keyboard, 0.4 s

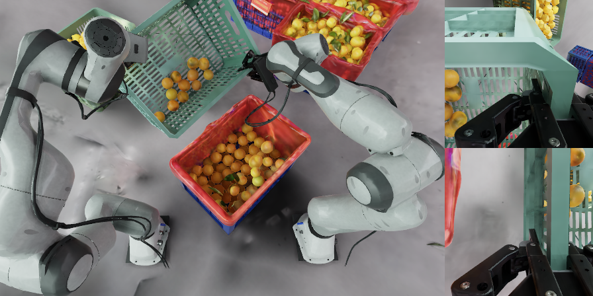R 84 705 728, -68 65 34, -53 -75 39, 18. L -338 506 625, -35 62 70, -54 -75 39, 17. Camera 1163, 0 89 46, 100 0 0

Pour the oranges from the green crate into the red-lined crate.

R> d10 r2 s7 i2 q1 j2 x18 L> d19 r15 s20 i3 q1 j3 x16
